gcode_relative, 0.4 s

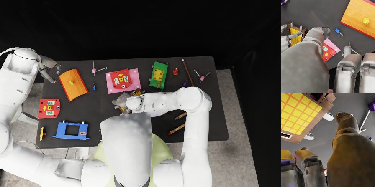R 366 77 67, -8 12 -99, -84 -54 0, 80, tips -52 -47 203, -49 -138 202, -20 -74 103, 1 -77 96, 20 -84 87. L 477 389 320, -28 4 -96, 96 1 -28, 41, tips -47 69 201, -46 120 202, -20 74 102, 0 76 96, 18 82 86. Camera 58 -20 1217, 33 -2 -94, -3 -100 1

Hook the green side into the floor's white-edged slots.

T1 G91 G1 X12.3 Y-19.8 Z5.5 A1.5 B0.0 C-3.3 S82.3
T2 G91 G1 X0.0 Y0.0 Z0.0 A0.0 B0.0 C0.0 S39.9
